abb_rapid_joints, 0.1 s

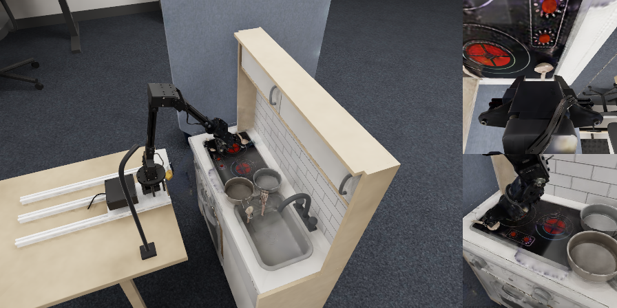R joints 0 13 40 57 57 45, 252 111 43, -3 68 -73, -100 -6 0, 42. Camera 11 -735 864, 24 67 -71, 94 -34 0
MoveAbsJ [-0.3,13.0,39.6,56.8,56.6,45.2], vmax, fine, tool0;
g_MoveTo 41.6;

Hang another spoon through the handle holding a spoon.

MoveAbsJ [0.4,14.4,40.6,59.6,57.2,41.8], vmax, fine, tool0;
g_MoveTo 42.0;
